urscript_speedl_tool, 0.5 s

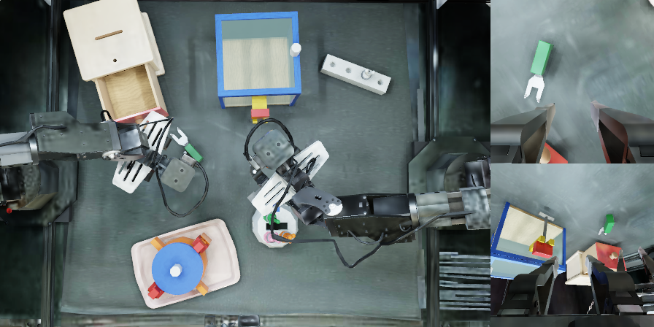R 35 707 49, -45 75 48, -75 -2 -67, 33. L -175 786 50, 15 99 -8, -48 0 -88, 36. Camera 870, 0 100 5, 100 0 0

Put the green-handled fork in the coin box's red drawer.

speedl(in_tool([-0.001, 0.001, -0.001, 0.00, 0.00, 0.00]), a=5) # right
rq_move(112) # right
speedl(in_tool([0.000, -0.020, 0.014, -0.09, 0.00, 0.50]), a=5) # left
rq_move(107) # left
